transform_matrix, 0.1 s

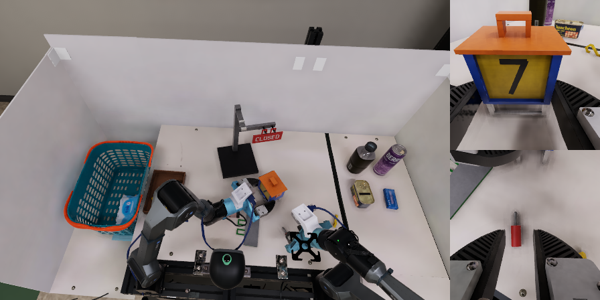R 148 -190 68, 38 24 -89, 54 -84 0, 33. L 296 -91 50, 49 -83 -25, -86 -51 -1, 80. Camera -142 44 952, 57 2 -82, 6 -100 1
right matrix: 0.749 0.544 0.378 0.148 0.486 -0.839 0.244 -0.190 0.450 0.001 -0.893 0.068; gripper: 0.033
left matrix: 0.121 -0.861 0.494 0.296 -0.218 -0.508 -0.833 -0.091 0.968 -0.007 -0.249 0.050; gripper: 0.080

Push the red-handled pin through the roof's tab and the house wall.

right matrix: 0.747 0.565 0.351 0.137 0.511 -0.825 0.240 -0.192 0.425 0.000 -0.905 0.057; gripper: 0.034
left matrix: 0.125 -0.862 0.492 0.295 -0.225 -0.508 -0.832 -0.090 0.966 -0.007 -0.258 0.048; gripper: 0.039
